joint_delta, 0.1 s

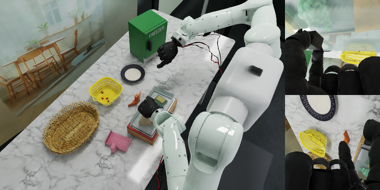R joints -28 -14 3 -103 -72 -32 -21, 404 -223 160, 3 7 -100, -42 -90 -7, 41, tips -3 -117 202, -3 -169 193, -9 -130 105, 7 -131 92, 23 -123 99. L joints 103 -50 -48 -128 60 31 -14, 309 19 132, 4 -62 -78, 100 7 0, 19, tips -18 129 205, -28 162 189, -21 130 100, -12 126 86, 11 123 92. Camera 24 545 1079, 32 -48 -82, -83 -55 0

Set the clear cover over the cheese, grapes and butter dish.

R500500500500500500500503t501500500i500501500 L503499501501500500501481t499500500i500500500
